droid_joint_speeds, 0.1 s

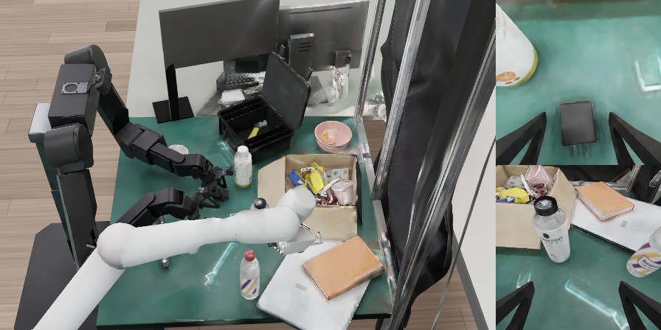R joints -11 40 31 -120 -29 -42 51, 437 -259 189, 85 0 -53, 1 -100 0, 90. L joints 19 4 -40 80 5 33 -66, 458 -9 24, 53 -7 -85, -12 -99 0, 66. Camera 484 -1545 1769, 3 69 -72, 100 -4 0

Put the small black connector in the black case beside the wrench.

[0.00, 0.00, 0.00, 0.00, 0.00, 0.00, 0.00, 0.10, 0.07, -0.06, -0.15, -0.03, 0.26, 0.22, 0.02, 0.32]
